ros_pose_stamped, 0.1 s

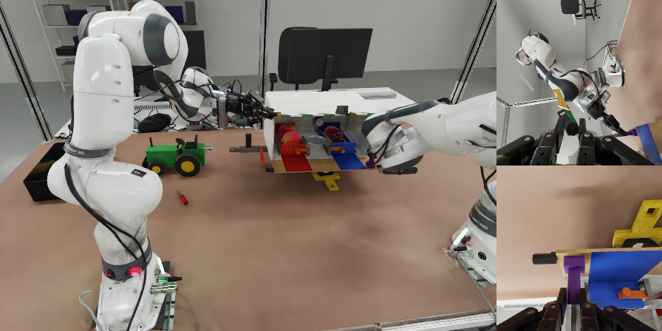R 367 -336 161, 78 -5 -62, 5 100 -1, 16. L 386 86 342, -60 -80 -9, 15 -1 -99, 18. Camera -546 287 723, 84 -11 -53, -13 -99 1
right_pose: {position: {x: 0.3671, y: -0.3360, z: 0.1614}, orientation: {x: 0.021, y: 0.900, z: -0.016, w: 0.435}}
right_gripper: {position: 0.0161}
left_pose: {position: {x: 0.3861, y: 0.0860, z: 0.3424}, orientation: {x: -0.276, y: -0.683, z: 0.653, w: 0.175}}
left_gripper: {position: 0.0185}

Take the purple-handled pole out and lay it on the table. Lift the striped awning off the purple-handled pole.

right_pose: {position: {x: 0.3671, y: -0.3359, z: 0.1614}, orientation: {x: 0.022, y: 0.900, z: -0.016, w: 0.435}}
right_gripper: {position: 0.0002}
left_pose: {position: {x: 0.3919, y: 0.0862, z: 0.3517}, orientation: {x: -0.243, y: -0.676, z: 0.664, w: 0.209}}
left_gripper: {position: 0.0186}
